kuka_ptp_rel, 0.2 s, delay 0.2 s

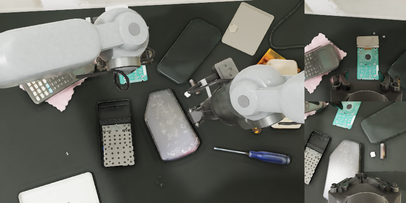R joints 23 46 -102 101 119 -20 17, 402 -99 18, 12 34 -93, 45 -85 -25, 0. L joints 159 72 -93 -80 -154 11 -58, 521 40 68, 24 3 -97, 11 -99 -1, 74. Camera 115 -1 1092, 29 -2 -96, -5 -100 0

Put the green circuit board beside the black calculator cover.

R: PTP_REL {A1 -0.16, A2 0.28, A3 0.12, A4 0.26, A5 0.25, A6 0.30, A7 0.50}
L: PTP_REL {A1 0.27, A2 -3.11, A3 1.16, A4 -7.59, A5 0.11, A6 -3.27, A7 -1.16}
L: GRIP(73.8)
